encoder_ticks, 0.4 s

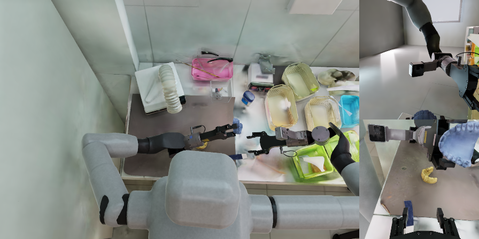R joints 83 88 -117 -101 52 -27 62, 272 -232 115, -1 89 -46, 100 4 5, 52. L joints -56 30 107 -97 33 -2 49, 303 -149 208, 17 -91 39, -2 -40 -92, 55. Camera -31 46 1202, 35 1 -94, 2 -100 -1
2995,3055,721,902,2645,1743,2750,52,1413,2385,3261,947,2422,2020,2609,55

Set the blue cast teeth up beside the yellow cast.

2954,3036,692,953,2921,1577,2812,68,1413,2385,3261,947,2422,2020,2609,15
